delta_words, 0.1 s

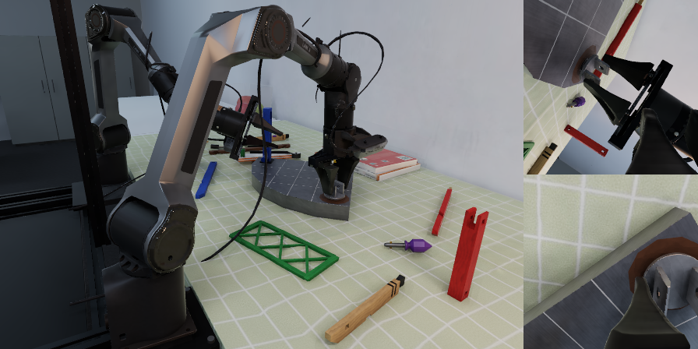R 158 275 686, 4 100 4, -80 5 -60, 41. L 30 189 743, 94 32 -12, 34 -87 35, 23. Camera 337, 0 34 94, 100 0 0

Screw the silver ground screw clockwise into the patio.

R left 1 tipaway 0 open 20 L right 0 tipaway 0
